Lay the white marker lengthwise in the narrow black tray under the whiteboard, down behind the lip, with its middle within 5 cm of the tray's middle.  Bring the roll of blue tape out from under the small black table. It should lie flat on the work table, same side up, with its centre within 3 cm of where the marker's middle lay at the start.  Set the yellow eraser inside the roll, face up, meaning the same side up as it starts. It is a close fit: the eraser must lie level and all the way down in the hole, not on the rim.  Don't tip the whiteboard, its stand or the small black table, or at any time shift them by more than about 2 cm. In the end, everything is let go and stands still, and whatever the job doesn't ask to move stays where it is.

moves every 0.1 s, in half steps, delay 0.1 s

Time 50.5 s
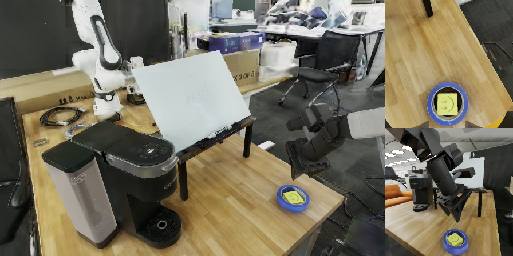C531 R584631385492587549598499518054

R502492495
R502492499
hold
hold
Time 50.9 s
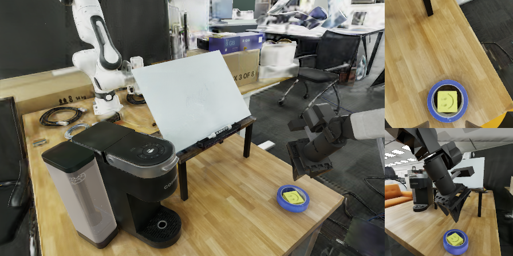C531 R584629384492586550598499518054

hold
hold
hold
hold
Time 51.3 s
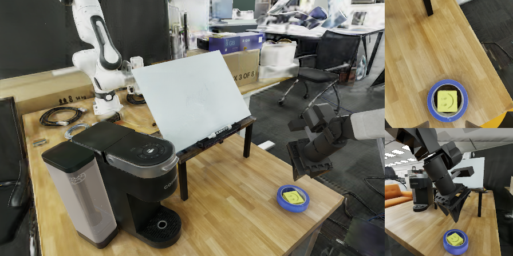C531 R584630384492587549598499518054

hold
hold
hold
hold
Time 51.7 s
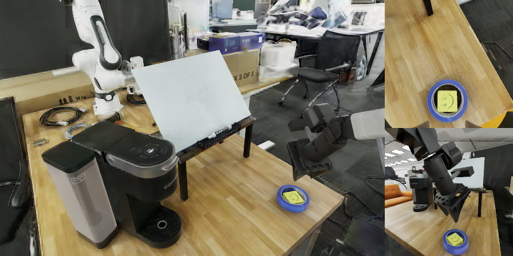C531 R584630384492587549598499518054

hold
hold
hold
hold
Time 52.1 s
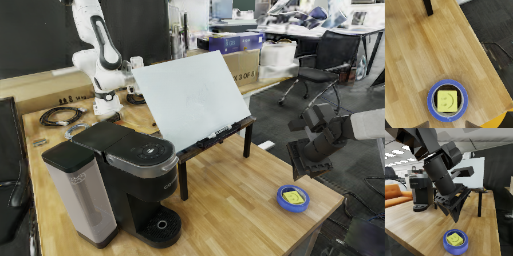C531 R584630384492587549598499518054

done
